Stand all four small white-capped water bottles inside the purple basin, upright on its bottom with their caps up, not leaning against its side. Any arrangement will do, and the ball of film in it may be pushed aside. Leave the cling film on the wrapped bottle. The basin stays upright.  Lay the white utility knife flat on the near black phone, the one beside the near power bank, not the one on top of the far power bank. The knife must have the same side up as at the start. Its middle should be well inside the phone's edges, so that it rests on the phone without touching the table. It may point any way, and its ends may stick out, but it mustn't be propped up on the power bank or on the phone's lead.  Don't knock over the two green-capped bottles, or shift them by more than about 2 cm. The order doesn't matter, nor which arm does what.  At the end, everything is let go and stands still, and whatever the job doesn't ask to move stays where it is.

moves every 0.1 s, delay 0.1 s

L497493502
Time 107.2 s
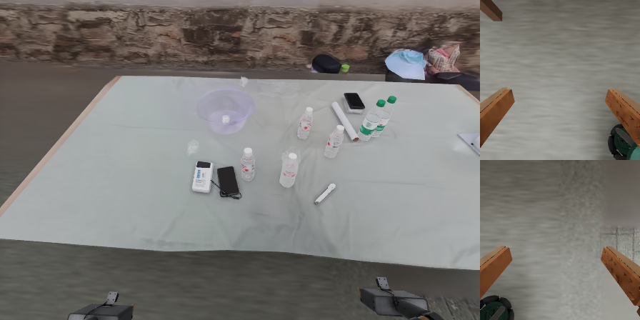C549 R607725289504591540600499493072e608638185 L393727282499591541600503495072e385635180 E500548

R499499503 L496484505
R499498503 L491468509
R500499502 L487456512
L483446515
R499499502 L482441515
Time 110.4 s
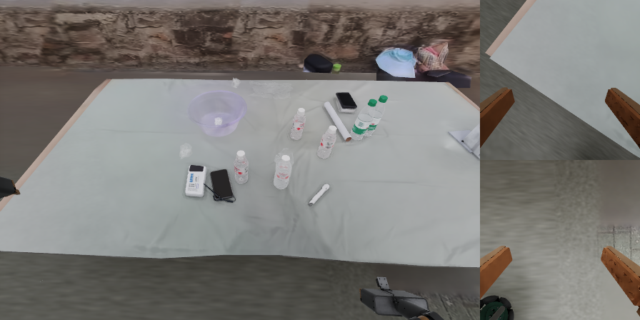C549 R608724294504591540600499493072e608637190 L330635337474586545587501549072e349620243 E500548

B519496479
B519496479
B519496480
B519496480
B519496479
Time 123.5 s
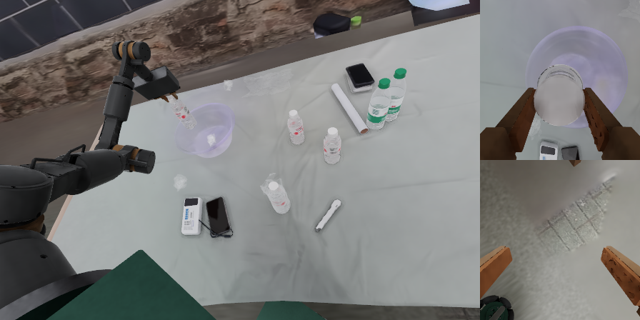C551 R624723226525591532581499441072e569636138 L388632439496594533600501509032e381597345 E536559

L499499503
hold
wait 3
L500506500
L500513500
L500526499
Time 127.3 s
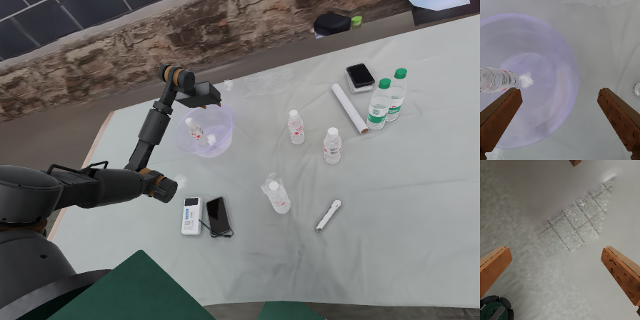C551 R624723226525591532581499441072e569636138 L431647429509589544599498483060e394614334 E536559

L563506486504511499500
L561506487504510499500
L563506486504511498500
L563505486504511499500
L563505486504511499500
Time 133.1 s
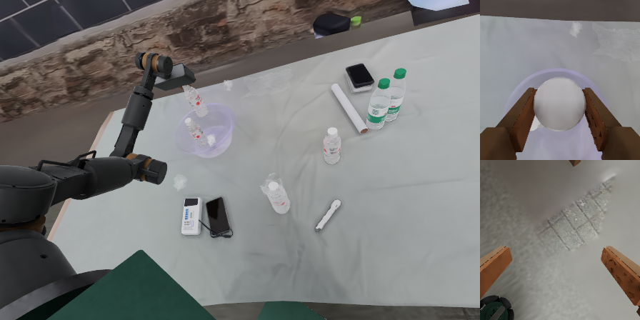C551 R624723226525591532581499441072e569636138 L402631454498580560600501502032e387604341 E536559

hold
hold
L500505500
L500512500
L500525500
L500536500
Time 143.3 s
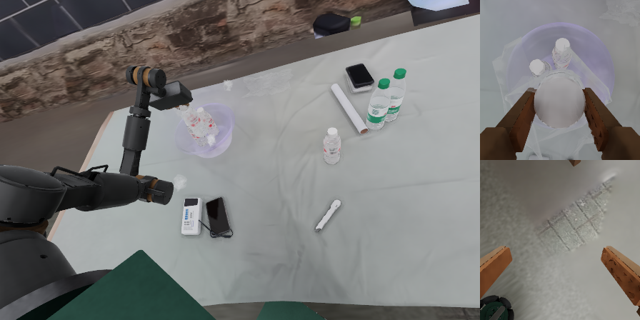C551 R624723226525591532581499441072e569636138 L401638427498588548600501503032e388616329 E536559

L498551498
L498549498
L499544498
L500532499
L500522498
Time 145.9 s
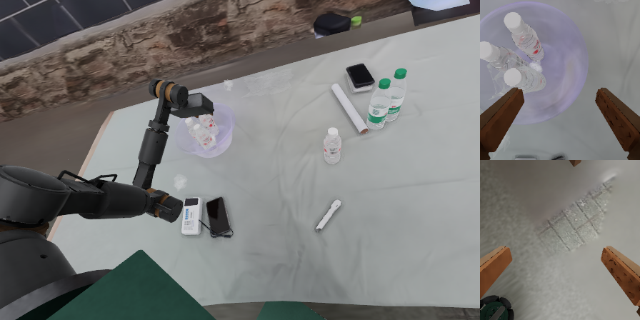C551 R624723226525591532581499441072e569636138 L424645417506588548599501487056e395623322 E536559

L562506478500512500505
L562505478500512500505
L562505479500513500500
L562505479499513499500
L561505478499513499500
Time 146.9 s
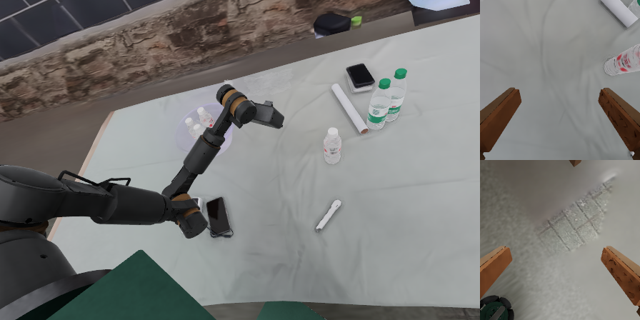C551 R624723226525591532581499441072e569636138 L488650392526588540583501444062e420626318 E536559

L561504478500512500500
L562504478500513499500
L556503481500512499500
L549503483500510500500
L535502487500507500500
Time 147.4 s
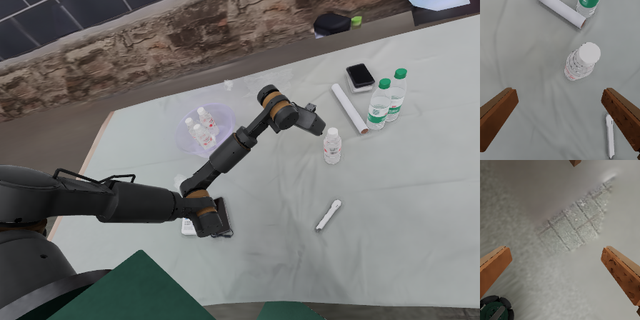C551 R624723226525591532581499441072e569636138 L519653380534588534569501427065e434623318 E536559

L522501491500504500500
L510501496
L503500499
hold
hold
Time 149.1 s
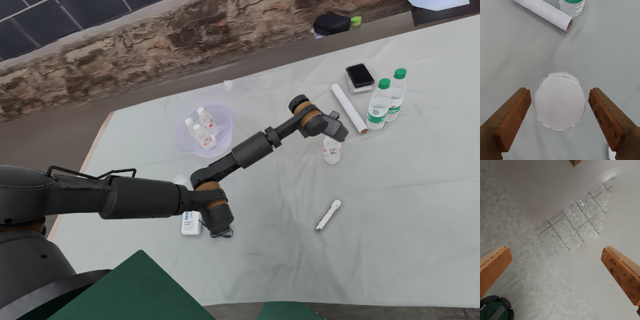C551 R624723226525591532581499441072e569636138 L534669384536588531565501424039e444617320 E536559

L500500499500500500488
L500500499500501500488
L500500500500501500488
hold
hold
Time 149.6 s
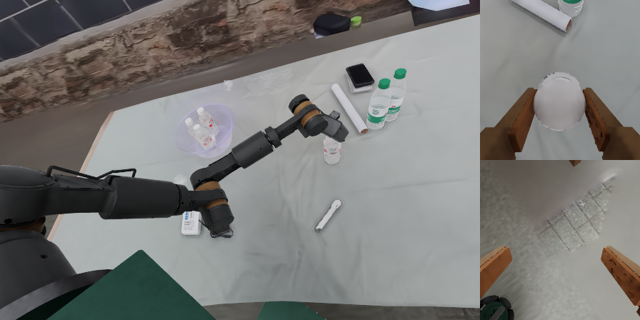C551 R624723226525591532581499441072e569636138 L534669384536588531564501423033e444617320 E536559

L500493500
L500486500
L495472503
L488460506
L472460514500495500490
L458464520500489500490
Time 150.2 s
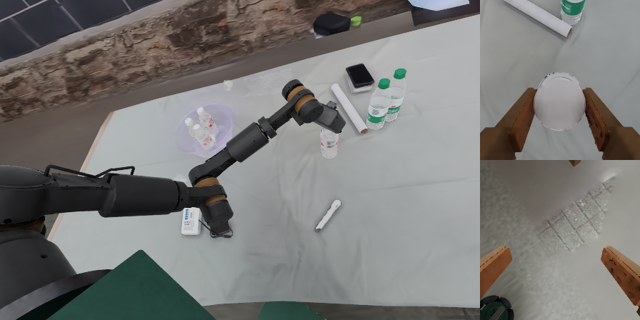C551 R624723226525591532581499441072e569636138 L530656385535588531565500424033e442616322 E536559

L451469523501489500490
L450471523501491500490
L449475523500491500490
L448475524500490499490e483500507
L446478524501490500490e482499507
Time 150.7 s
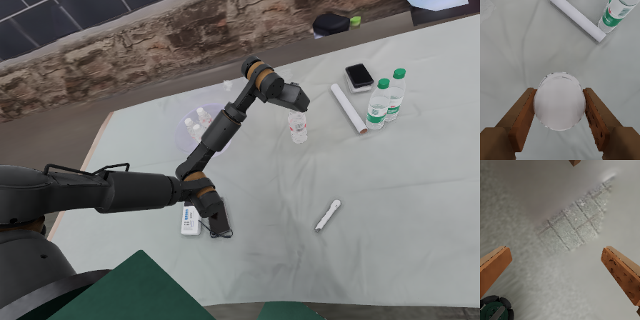C552 R619722224525591532581499441072e563635136 L499640396529588537578500438033e427615326 E536559

L446481524501491500490
L444484525500490500490
L444487525500489500490
L443491526500489500490
L444494525500489500490
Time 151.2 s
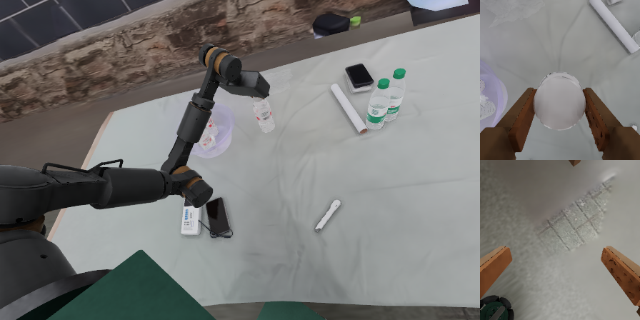C552 R619722224525591532581499441072e563635136 L470631410521588542589500454033e417614331 E536559

L444496524501489500490
L442498525501489500490
L442500525500489500490
L441501525500489501490
L441501525500489501490
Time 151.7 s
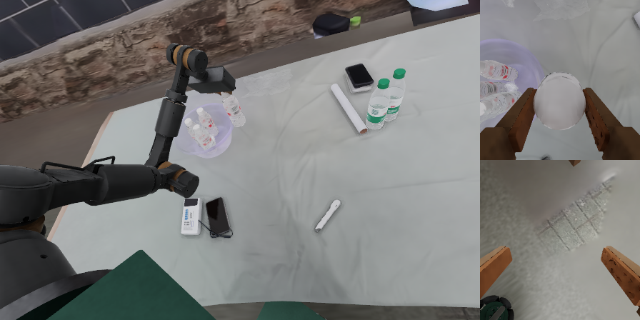C552 R619722224525591532581499441072e563635136 L440630424512588546597500474033e404612335 E536559

L441500525500489500490
L448500522500490500490
L456500518500492500490
L468499513500494500490e481491506
L479499509500496501490e484492505
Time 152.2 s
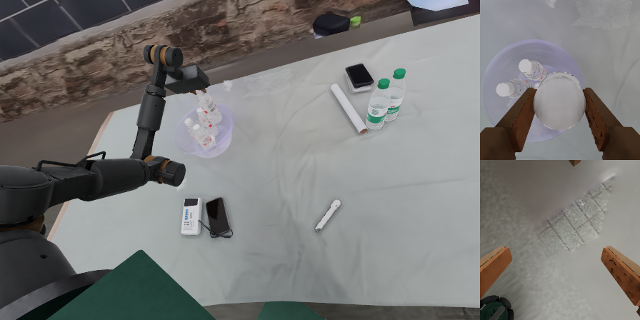C552 R619722224525591532581499441072e563635136 L414631436504588547600500492033e395608338 E536559

L490500504
L497500501
hold
hold
L500506500
L500512500
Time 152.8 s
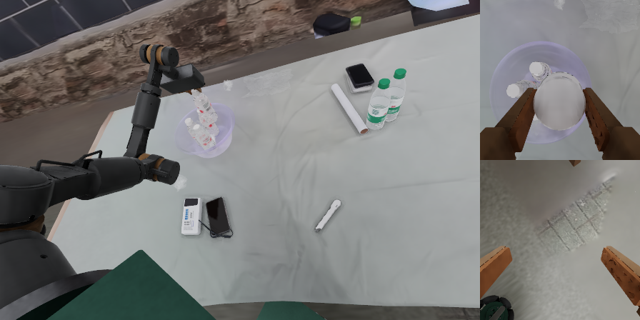C551 R624723226525591532581499441072e569636138 L415632440502588547600501494033e396607340 E536559

L499525500
L498536500
L498546499
L499551499
L499548499
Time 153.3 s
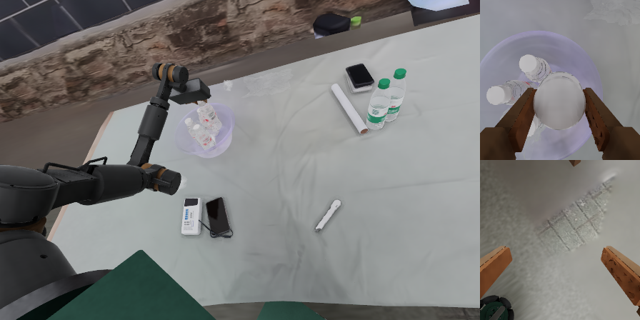C551 R624723226525591532581499441072e569636138 L415649440502588548600501494033e396612336 E536559

L498543499
L499531499
L499522499
L500515500
L500512500
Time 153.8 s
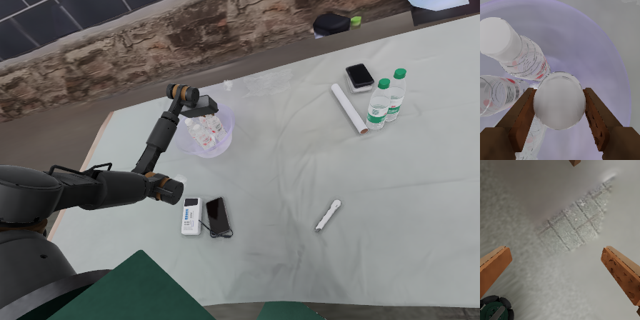C551 R624723226525591532581499441072e569636138 L414666440502588547600501494033e396616331 E536559

L500507500
L500502499
hold
hold
hold
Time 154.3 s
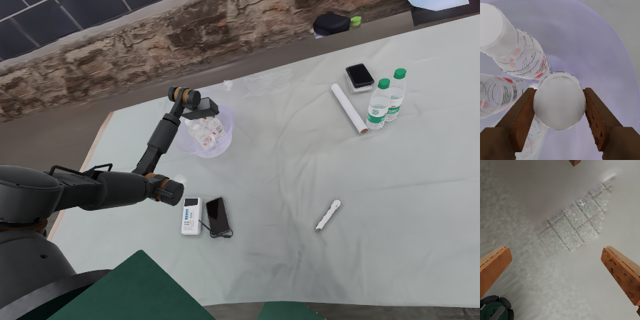C551 R624723226525591532581499441072e569636138 L414668440502588547600501494033e396617331 E536559

L499500500500500500524
L500500500500500500524
L500500500500500500517
L500500500500500500505
L500493500
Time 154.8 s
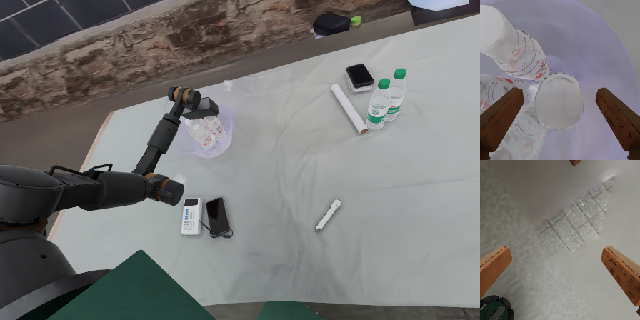C551 R624723226525591532581499441072e569636138 L414668440502588547600501494056e396617331 E536559

L500485499
L501469497
L502457495
L513455483500503500500
L525458470499505500500
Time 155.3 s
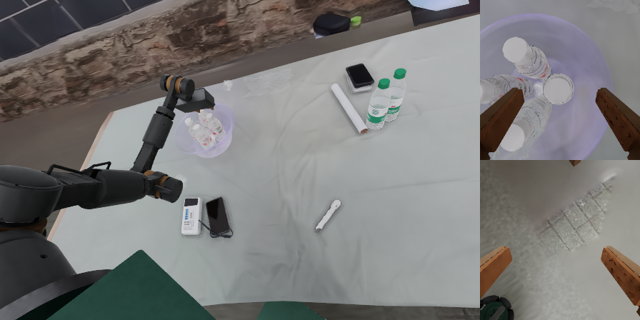C551 R624723226525591532581499441072e569636138 L416653437502588547600501494056e396616332 E536559

L535477461499507500500
L542495456498509500500
L543506452497509501500
L542505454498508501500
L542510453498508501500
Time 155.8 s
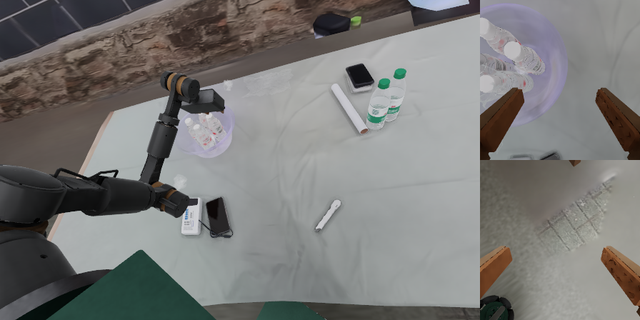C551 R624723226525591532581499441072e569636138 L434645415507590544598502480056e401622325 E536559

L542512453498508500500
L541514453497507500500
L542516452498507501500
L542518453498509501500
L541519452497510501500
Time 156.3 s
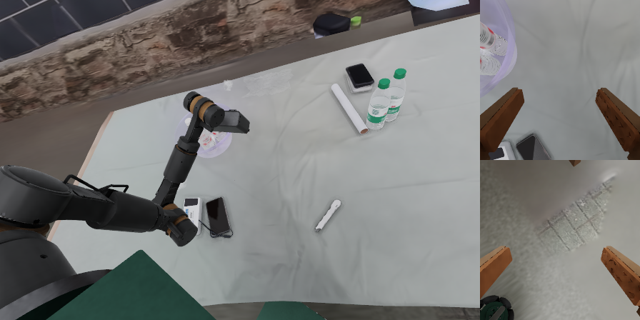C551 R624723226525591532581499441072e569636138 L456651390512591540594503466056e408630312 E536559

L540520452497509501500
L540521452497509500500
L539521453497509500500
L538521454497508501500
L539522453497508501500
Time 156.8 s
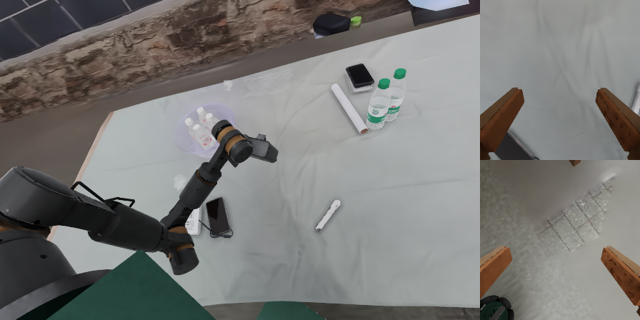C551 R624723226525591532581499441072e569636138 L476662364516593533587502451056e414636298 E536559

L539523453497508501500
L539522454498508501500
L539522453498508501500
L538521454497508501500
L539522453497508501500
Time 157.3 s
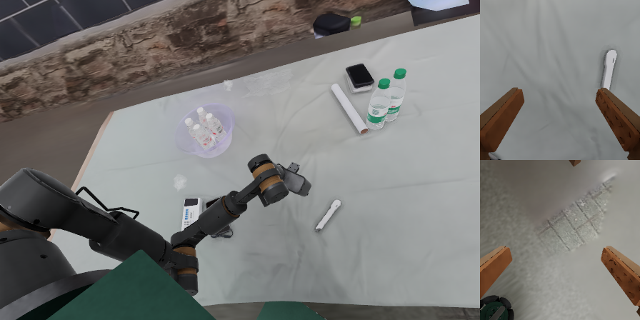C551 R624723226525591532581499441072e569636138 L496673339519595527579502438056e421638287 E536559

L535519458498507500500
L531517462498507500500
L520512475498505501500
L513507484e509499489
L506503493e505499491
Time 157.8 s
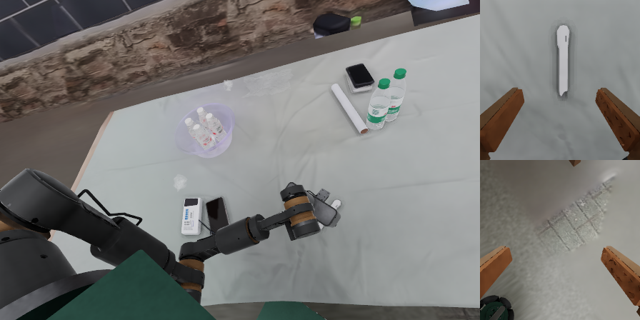C551 R624723226525591532581499441072e569636138 L511682320520596521571501430056e427638280 E536559

L502501497
hold
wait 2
L501505501499501501500
L502509503497501503500
L504516507494500506500
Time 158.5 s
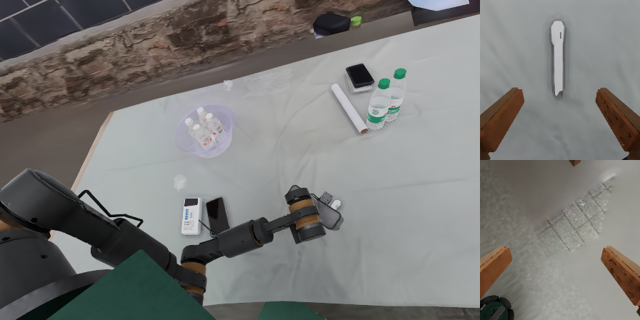C551 R624723226525591532581499441072e569636138 L512684319519596520570501429056e430637279 E536559

L508522511492500507500
L510526513490499510500
L510529513488499512500
L510526512492500507491
L507524510496500503491
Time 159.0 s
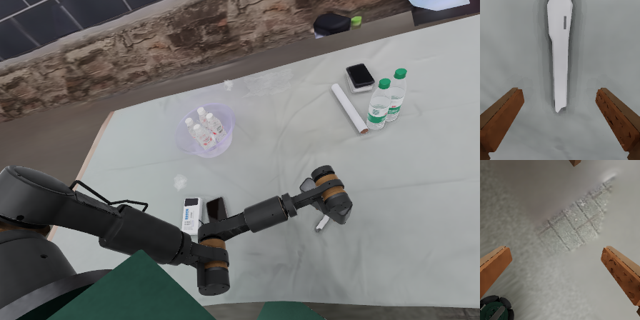C551 R624723225525591532581499441072e569636138 L516698324502600503571501429054e444630289 E536559

L502522504498500502489
L501517503500500501492
L500514501500500500495
L500510500
L500505500500500500466
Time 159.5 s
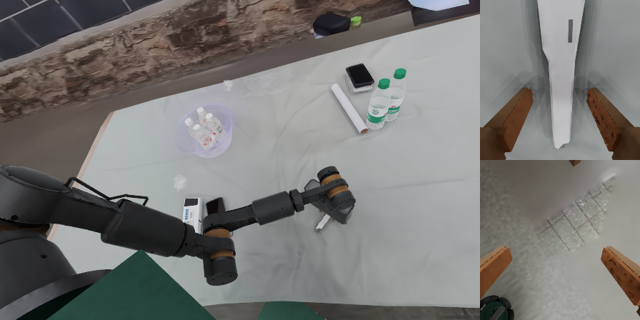C551 R624723226525591532581499441072e569636138 L517708326500600500570501429042e448627293 E536559

L499501500500500500467
L500500500500500500476
L500500499500500500488
L500500499500500500489
L500500500500500500489
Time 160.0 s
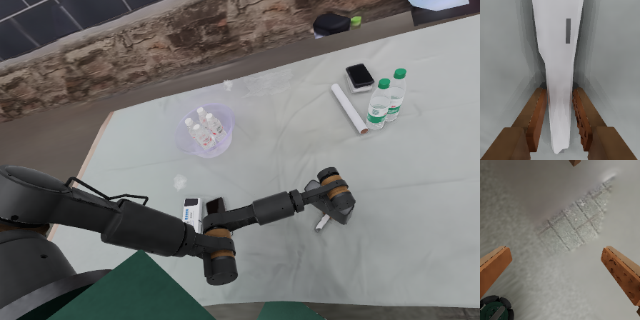C551 R624723226525591532581499441072e569636138 L518708326500600501570500429020e448627293 E536559

L500500500500500500489
hold
L500492500
L500485500
L489475502500496500490
L477467503500493500490
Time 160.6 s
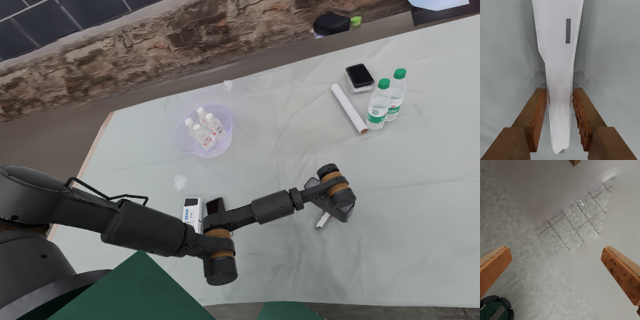C551 R624723226525591532581499441072e568636138 L517703326500600500571500430020e446628292 E536559

L461470505500488499490
L446475507500484500490
L439483507499483501490
L439487507499484500490
L440491508500481500490
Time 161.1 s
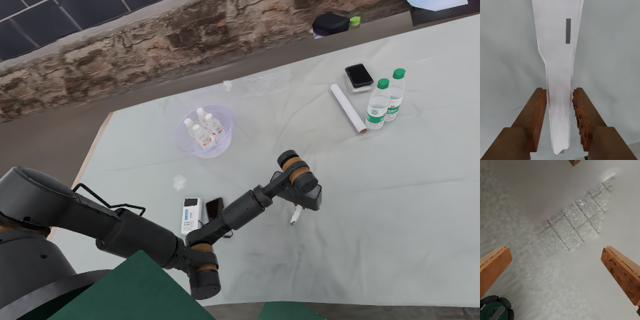C552 R619722224525591532581499441072e563635136 L488688329500600500587500450020e427634284 E536559

L437496508500477500490
L436499508500478500490
L435501508500480501490
L438501508500481501490
L436501508500480500490
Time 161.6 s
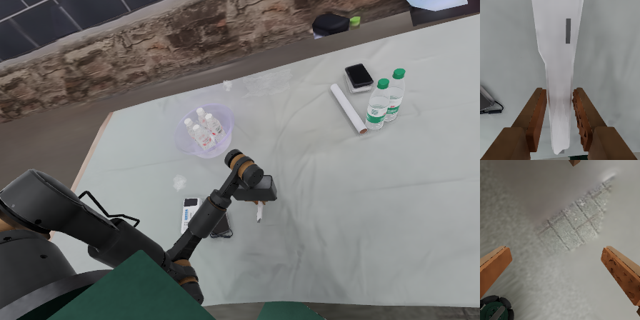C552 R619722224525591532581499441072e563635136 L454686335500600500599500487020e411638276 E536559

L442501507500482500490
L449501506499485501490
L465500504500490500490
L478500503500493500490
L489500501500496500490
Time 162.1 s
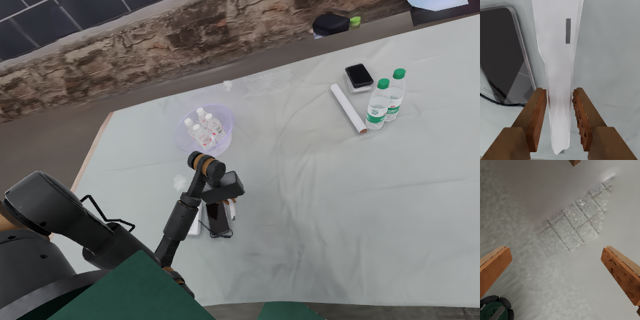C552 R619722224525591532581499441072e563635136 L429686339500600499599500515020e401638272 E536559

L497500501
hold
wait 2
L493502498
L485504497
L469509495500498501490
